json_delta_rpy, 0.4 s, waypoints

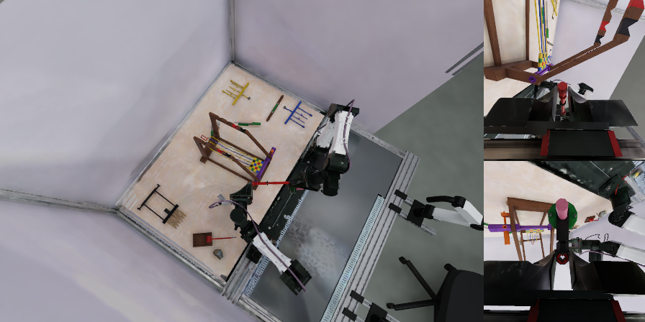R 26 -9 223, 42 44 -79, -51 84 19, 25. L 203 109 201, 51 -84 -18, 21 -8 97, 20. Camera 128 300 1298, 15 -24 -96, -84 -54 1

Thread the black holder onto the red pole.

{"right": {"position": {"x": 0.2, "y": -0.2, "z": 0.0}, "rotation": {"roll": -0.1, "pitch": 0.0, "yaw": 0.0}, "grip": 0.00}, "left": {"position": {"x": -1.4, "y": 0.6, "z": 1.3}, "rotation": {"roll": -0.2, "pitch": 0.3, "yaw": 0.8}, "grip": 0.00}}
